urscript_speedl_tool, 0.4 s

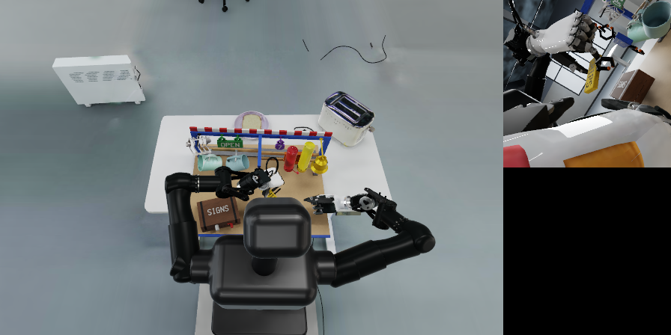R 237 1094 483, -98 -18 13, -9 86 50, 30, tips -44 118 188, -51 176 199, -51 123 149, -71 125 142, -93 128 136. L 79 1079 507, -6 95 -31, 63 27 73, 37, tips -1 132 172, 4 193 184, 17 140 131, 32 150 122, 53 158 115. Camera 1299, 0 86 51, 100 0 0

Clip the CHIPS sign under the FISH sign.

speedl(in_tool([-0.035, 0.000, 0.059, 0.00, 0.48, 0.50]), a=5) # right
rq_move(154) # right
set_thumb([0.000, 0.000, 0.000]) # right
set_index([0.000, 0.000, 0.000]) # right
set_middle([0.000, 0.000, 0.000]) # right
set_ring([0.000, 0.000, 0.000]) # right
set_little([0.000, 0.000, 0.000]) # right
speedl(in_tool([0.000, -0.001, 0.001, 0.00, -0.01, 0.00]), a=5) # left
rq_move(255) # left
set_thumb([0.000, 0.000, 0.000]) # left
set_index([0.000, 0.000, 0.000]) # left
set_middle([0.000, 0.000, 0.000]) # left
set_ring([0.000, 0.000, 0.000]) # left
set_little([0.000, 0.000, 0.000]) # left
